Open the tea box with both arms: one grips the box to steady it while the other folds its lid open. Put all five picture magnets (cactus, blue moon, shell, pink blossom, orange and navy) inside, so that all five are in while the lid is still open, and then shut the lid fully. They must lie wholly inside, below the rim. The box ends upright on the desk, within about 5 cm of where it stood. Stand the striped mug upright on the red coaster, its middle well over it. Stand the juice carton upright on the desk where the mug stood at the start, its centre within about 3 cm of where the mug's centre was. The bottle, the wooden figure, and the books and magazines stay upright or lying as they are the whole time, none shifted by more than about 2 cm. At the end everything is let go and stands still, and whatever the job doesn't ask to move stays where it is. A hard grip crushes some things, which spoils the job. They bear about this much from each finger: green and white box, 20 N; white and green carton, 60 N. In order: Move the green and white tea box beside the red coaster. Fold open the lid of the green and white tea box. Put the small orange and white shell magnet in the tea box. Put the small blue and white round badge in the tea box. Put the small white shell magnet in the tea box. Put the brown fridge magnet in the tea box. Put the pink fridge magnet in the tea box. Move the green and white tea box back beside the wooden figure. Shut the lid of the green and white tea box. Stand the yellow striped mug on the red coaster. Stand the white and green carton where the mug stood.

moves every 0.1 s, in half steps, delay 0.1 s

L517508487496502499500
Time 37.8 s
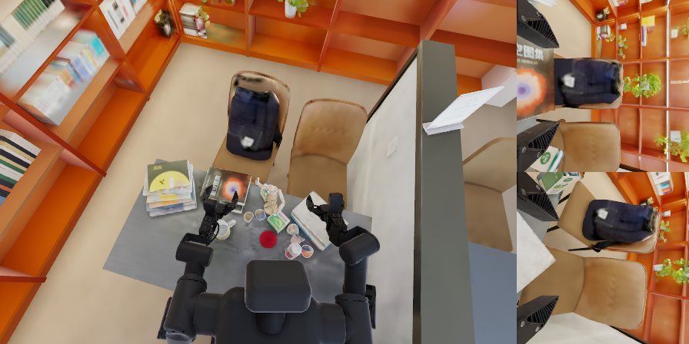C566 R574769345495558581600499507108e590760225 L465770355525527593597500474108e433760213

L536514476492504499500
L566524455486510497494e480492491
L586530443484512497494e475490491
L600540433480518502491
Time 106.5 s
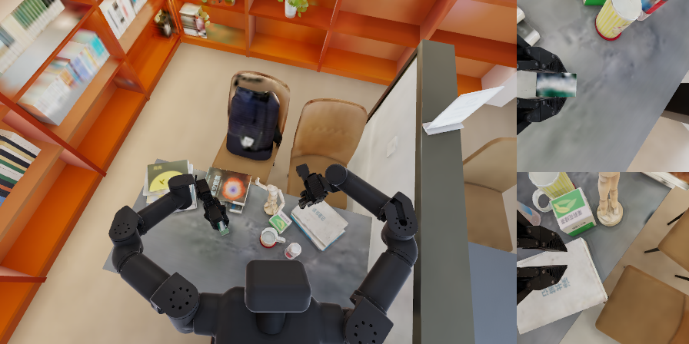C566 R559782334500600500594500533023e607689285 L460795310522588458411500454037e396709280

L493478508499500502522
L487454519499500502509
L486426533
L484412539
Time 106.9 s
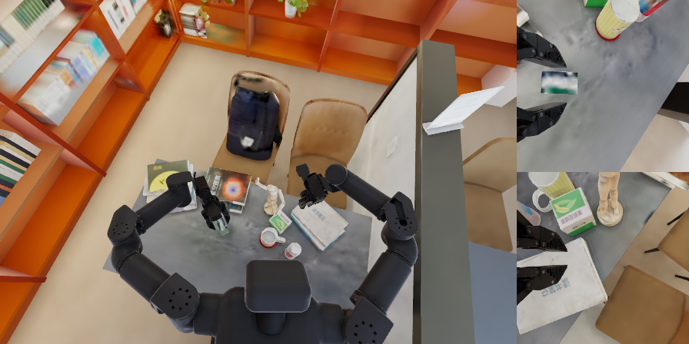C566 R559782334500600500594500533023e607689285 L459788312521587456411499454059e395707280

L486420535
L488434528
L495464515
L497486509
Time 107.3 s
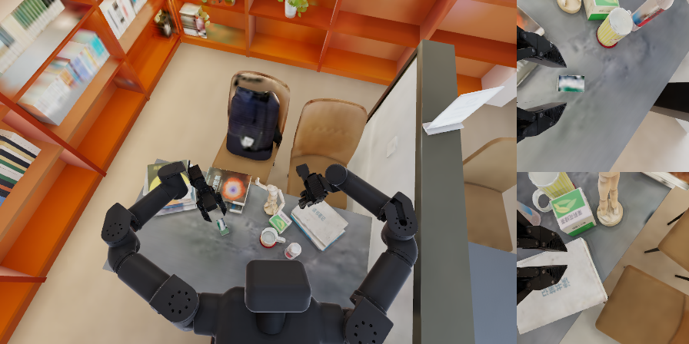C566 R559782334500600500594500533023e607689285 L457776317521588457411499454059e395703280

hold
hold
hold
hold
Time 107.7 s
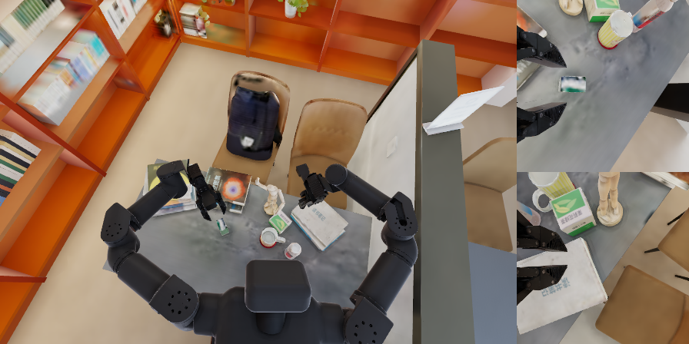C566 R559782334500600500594500533023e607689285 L456775318521588457411499454059e394703280

hold
hold
hold
hold
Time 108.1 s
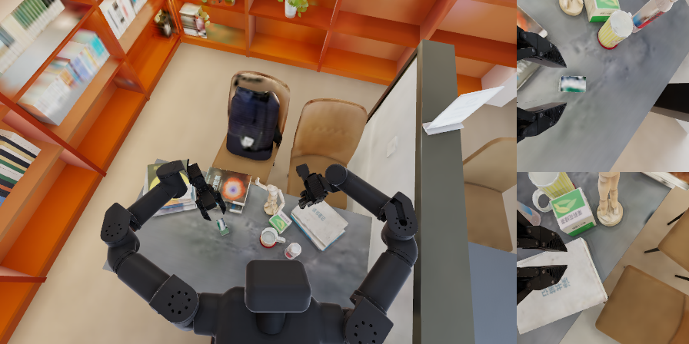C566 R559782334500600500594500533023e607689285 L456775318522588457411499454059e394703280

hold
hold
hold
hold
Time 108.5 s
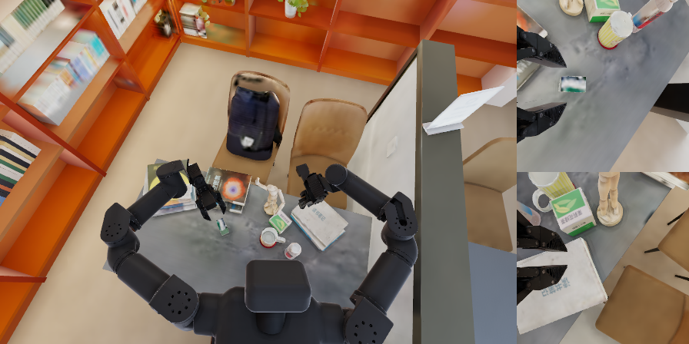C566 R559782334500600500594500533023e607689285 L456775318522588457411499454059e394703280

hold
hold
hold
hold
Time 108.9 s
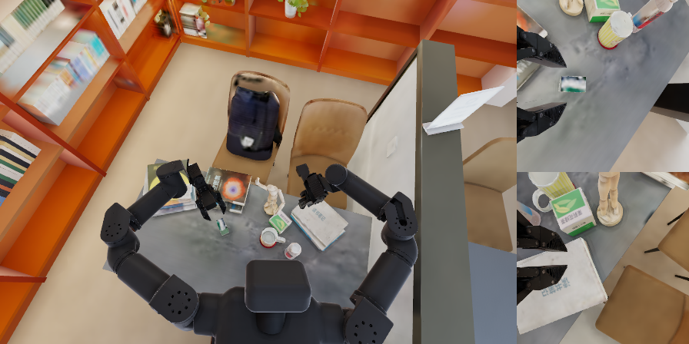C566 R559782334500600500594500533023e607689285 L456775318522588457411499454059e394703280

done
